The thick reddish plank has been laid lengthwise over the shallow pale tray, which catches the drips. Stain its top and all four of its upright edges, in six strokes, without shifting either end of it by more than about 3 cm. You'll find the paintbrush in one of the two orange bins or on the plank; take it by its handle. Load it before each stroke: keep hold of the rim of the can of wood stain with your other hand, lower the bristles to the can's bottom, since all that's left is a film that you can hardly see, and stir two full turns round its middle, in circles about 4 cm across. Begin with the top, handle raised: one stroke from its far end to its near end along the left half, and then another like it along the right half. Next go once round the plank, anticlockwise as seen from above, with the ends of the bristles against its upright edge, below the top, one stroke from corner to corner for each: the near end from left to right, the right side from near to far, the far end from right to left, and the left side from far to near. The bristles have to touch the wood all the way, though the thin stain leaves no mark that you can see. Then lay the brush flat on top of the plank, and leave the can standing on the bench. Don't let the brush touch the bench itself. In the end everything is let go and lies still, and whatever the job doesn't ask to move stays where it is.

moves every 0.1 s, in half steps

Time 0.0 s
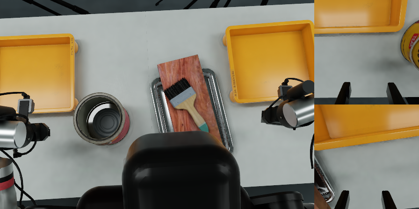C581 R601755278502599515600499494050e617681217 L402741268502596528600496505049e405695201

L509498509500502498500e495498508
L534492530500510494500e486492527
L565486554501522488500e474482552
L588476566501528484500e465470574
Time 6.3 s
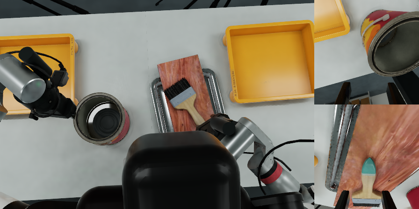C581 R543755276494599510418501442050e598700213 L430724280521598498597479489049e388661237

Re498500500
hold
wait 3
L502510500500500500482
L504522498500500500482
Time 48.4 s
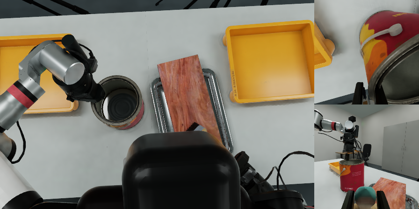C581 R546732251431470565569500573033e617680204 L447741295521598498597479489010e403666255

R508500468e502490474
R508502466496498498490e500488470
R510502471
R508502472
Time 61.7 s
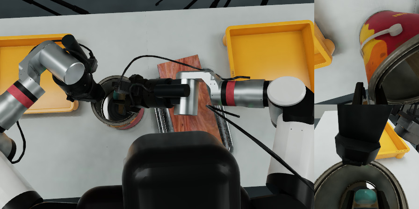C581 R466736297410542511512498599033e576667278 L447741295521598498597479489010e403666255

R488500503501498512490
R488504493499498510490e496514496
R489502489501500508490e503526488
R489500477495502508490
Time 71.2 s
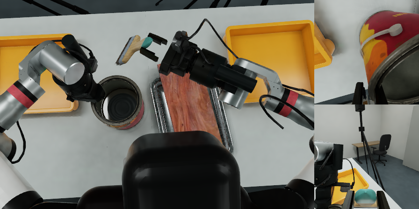C581 R494687325412488547546505588033e606670259 L447741295521598498597479489010e403666255

R595552576511528519490e501560456
R610568563513530517490e501556450
R619582542511528513490e500554446
R623592518509524509490e500550442
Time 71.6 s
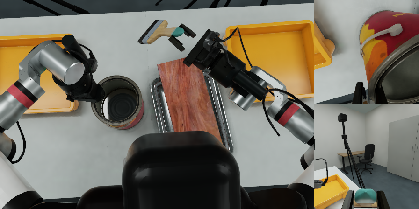C581 R517700337425473560562503578033e606681249 L447741295521598498597479489010e403666255

R623596496508522505490e500546440
R614600477506518502490e498540440
R603594461504514500490e498534444
R587584454500510498490e497528448
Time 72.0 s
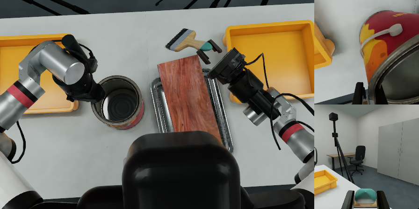C581 R539718331432469567570500571033e606689238 L447741295521598498597479489010e403666255

R571570453500508498490e499520456
R553552459500506498490e498514468
R530532474e499508478
R511512491e499504490
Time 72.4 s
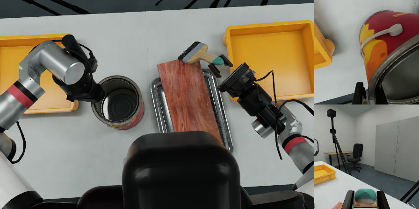C581 R548728325434470569572500569033e606691232 L447741295521598498597479489010e403666255

hold
hold
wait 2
R502510494
R505520488
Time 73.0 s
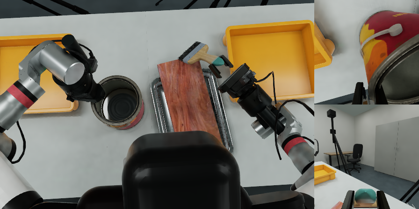C581 R548729324434470569573499569033e605692232 L447741295521598498597479489010e403666255

R503528486
R501528486
R501520492
R503510486498498498490
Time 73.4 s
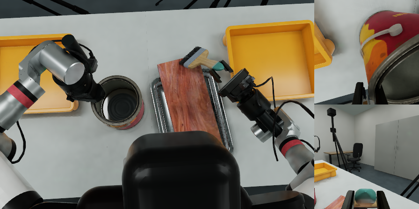C581 R549733321434470569573500569033e603694231 L447741295521598498597479489010e403666255

R504504476496498496490
R506504470494500496490
R506504476
R508504476498500498490
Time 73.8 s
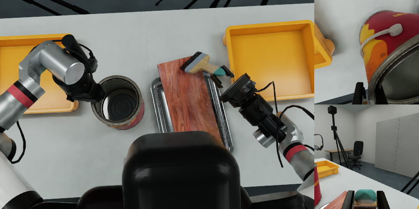C581 R550734317433473570572500569033e606692227 L447741295521598498597479489010e403666255

R508502472
R508502470
R508502470498500498490
R508500470
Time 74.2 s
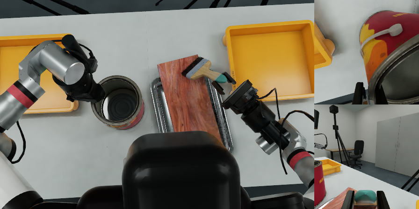C581 R551734311433474570572499569033e609690223 L447741295521598498597479489010e403666255

R508500470
R508502470
R505502482
R505500482498500498490
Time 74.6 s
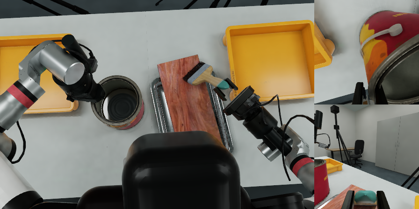C581 R553734306433475570572499569033e611689219 L447741295521598498597479489010e403666255

R506500476
R508500470
R508500470
R508500470
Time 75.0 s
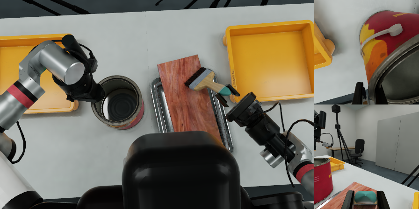C581 R554734301433476570572499569033e612687216 L447741295521598498597479489010e403666255

R508500470498500500490
R508500470
R505500482
R505500482
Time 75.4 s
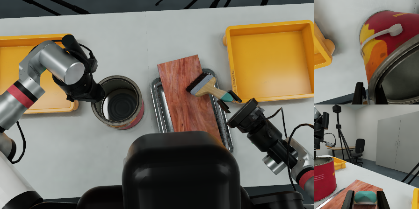C581 R555734296433476570572500569033e614686213 L447741295521598498597479489010e403666255

R508500476498500498490
R508500470
R508500470
R508500470
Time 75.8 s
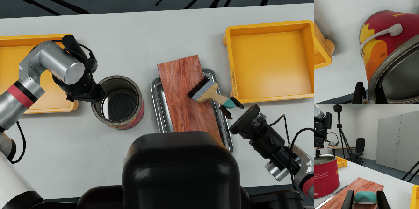C581 R557734290432478570572500569033e615684209 L447741295521598498597479489010e403666255

R508500470
R506500470
R503500482498498498490
R503500482
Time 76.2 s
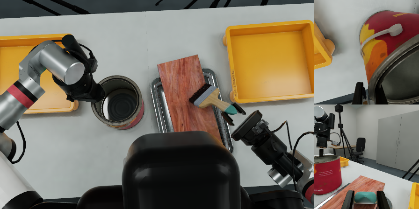C581 R558734286432478570572500570033e616682207 L447741295521598498597479489010e403666255

R506500476
R506502468
R506500468
R506500470
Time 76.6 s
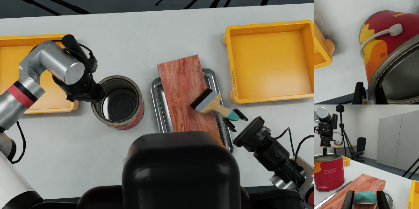C581 R560734280432479570572500570033e617680204 L447741295521598498597479489010e403666255

R506500470498500498490
R506500470
R505502480
R505502480
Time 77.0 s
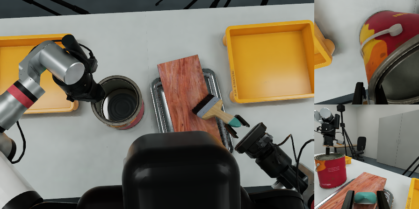C581 R561734275432479570572500570033e617678201 L447741295521598498597479489010e403666255

R506500474
R506502468498500498490
R506502468
R506500470
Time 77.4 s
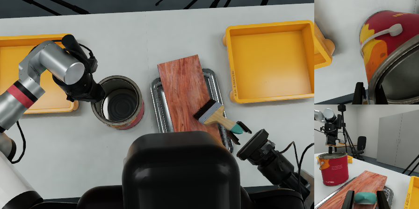C581 R562734270432480570572499569033e618677199 L447741295521598498597479489010e403666255

R506500470498500498490
R506502468
R503502480
R503502480
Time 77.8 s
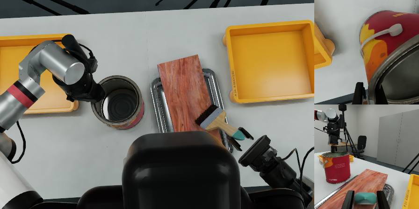C581 R563734265432481571572499569033e618675196 L447741295521598498597479489010e403666255

R504500474498502500490
R506502468496502498490
R504500468
R506500468
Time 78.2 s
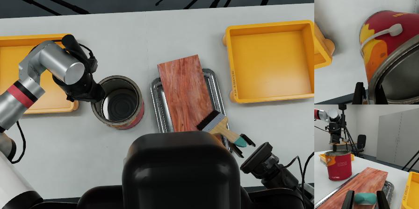C581 R564734260432482571573499569033e618673193 L447741295521598498597479489010e403666255

R506500468498500500490
R506502468
R503502480
R501502480498500498490
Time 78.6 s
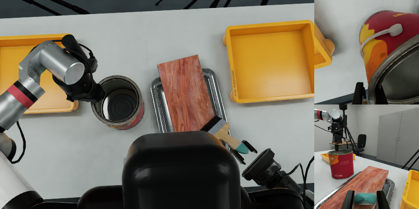C581 R566734255432483572573500569033e618671191 L447741295521598498597479489010e403666255

R504500474496500498490
R504500468
R504500468498500498490
R504500468498502496490
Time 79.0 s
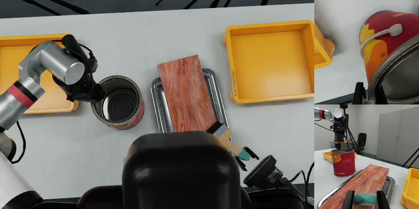C581 R567734249432485572573499568033e618669189 L447741295521598498597479489010e403666255

R504500468
R504500470496502498490
R504500472
R504498470496500498490
